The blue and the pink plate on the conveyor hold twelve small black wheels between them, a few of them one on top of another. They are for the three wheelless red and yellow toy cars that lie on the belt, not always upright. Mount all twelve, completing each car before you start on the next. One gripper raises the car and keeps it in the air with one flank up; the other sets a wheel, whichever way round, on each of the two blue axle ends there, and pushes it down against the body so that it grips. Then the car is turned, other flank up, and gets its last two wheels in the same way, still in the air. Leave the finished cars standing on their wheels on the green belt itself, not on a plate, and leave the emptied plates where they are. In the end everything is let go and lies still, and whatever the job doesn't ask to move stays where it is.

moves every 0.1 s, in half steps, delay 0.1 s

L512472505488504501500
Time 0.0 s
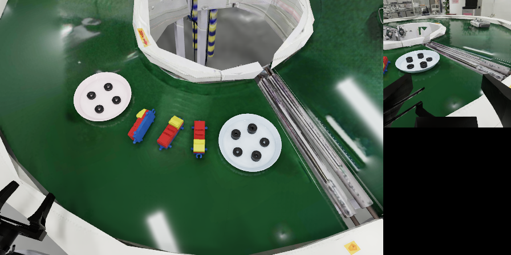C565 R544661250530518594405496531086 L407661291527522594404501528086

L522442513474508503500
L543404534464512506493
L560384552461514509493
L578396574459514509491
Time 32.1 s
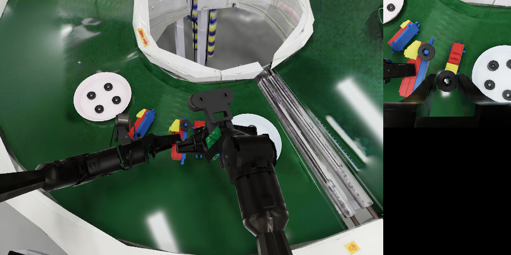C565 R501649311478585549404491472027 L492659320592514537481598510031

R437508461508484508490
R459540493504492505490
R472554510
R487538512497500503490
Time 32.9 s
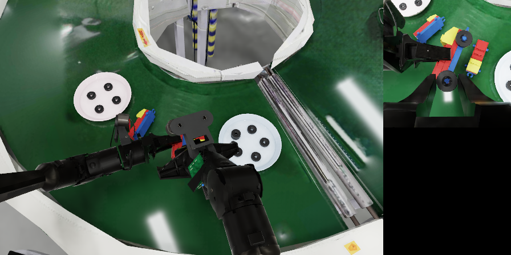C565 R492650303471581550408490463027 L492659320592514537481598510031

R496518507
R496518507
R496518507
R498514507
R500508506
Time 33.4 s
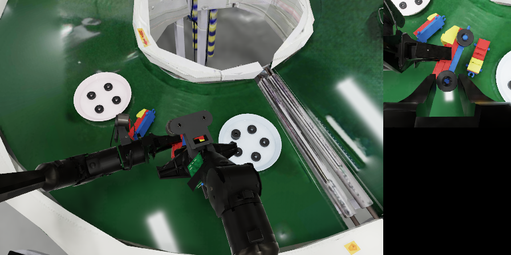C565 R492652303470582549408489463027 L492659320592514537481598510031

R502502506
R501500504
R501500504
R501500504
R501498504
R501500504
R501500504
R501500504
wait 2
R501504504499502498490
R499510504498500499490
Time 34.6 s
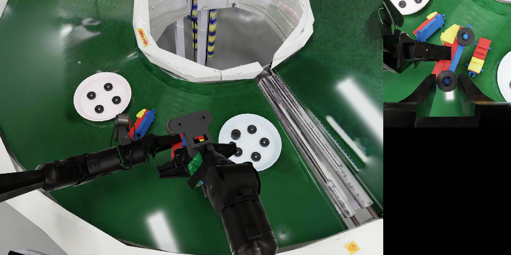C565 R491652304470582548408488463027 L492659320592514537481598510031

R499514504
R497514505498500499490
R497508503
R498504501
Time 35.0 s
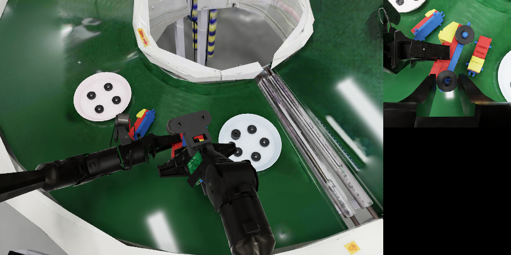C565 R492655304471583547408488464027 L492659320592514537481598510031

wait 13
R498500501
hold
hold
hold
hold
R501502502
R499504502498500499490
R499506502
R499506502
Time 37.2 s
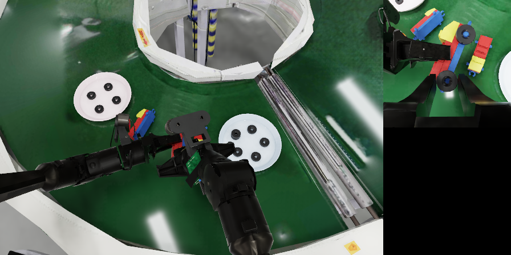C565 R491655305471583547408488464027 L492659320592514537481598510031

R498512501496498499490
R498516501
R496518501494498500490
R496520501494498500490
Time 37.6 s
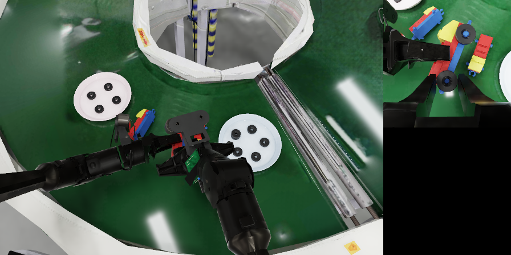C565 R491657305472584546407488464027 L492660320592515537481598510031

R494522502494498500490
R496522499494498500490
R496516499 L502494499
R496512499 L502492499
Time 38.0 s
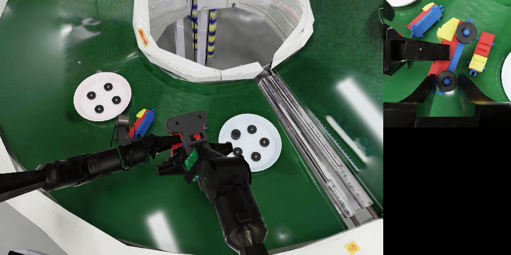C565 R491659305472585544407488464027 L492661320591516537480597509031

R498510499 L502490499
R497510497 L502488499
R497510497 L502488499
R497504497 L502488499
R499500496 L502488499
R499496496500500500490 L502488499
R500492494 L502490499
R501494496 L502490499
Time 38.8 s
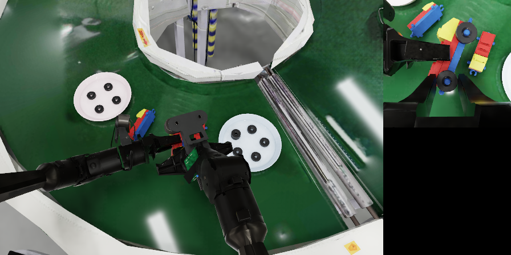C565 R491659306472585544407488464027 L492661320591516537480598509031

R501494496 L502490499
R501496496 L502492499
R501496496 L502492499
R501496496 L502492499
R501496496 L502492499
R501496496 L502492499
R501496496 L502492499
R499498496 L500494500
L500496500
hold
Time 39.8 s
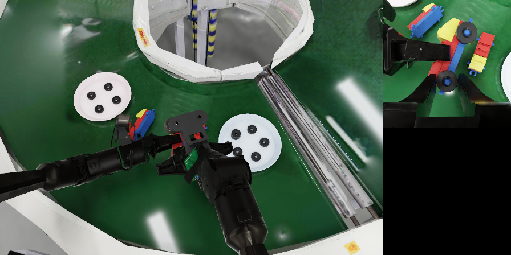C565 R491659305472585544407488464027 L492660320592515537481598509031

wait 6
R498500494500498500514
R497500490500498500511
R497498490500498500508
R500498494 L500504500
R503496495 L500508500
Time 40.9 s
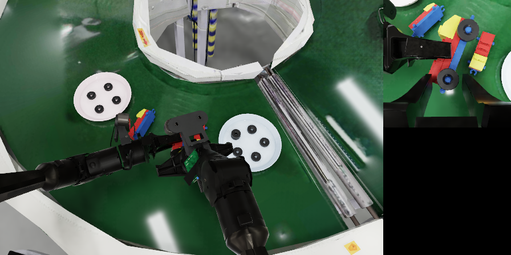C565 R491658305472585544408488464037 L492659320592513537482598510031

R503492497502500501500 L498508501
R512470490502502499500 L498508501
R522450483 L498510501
R530432479500504500500 L498510501
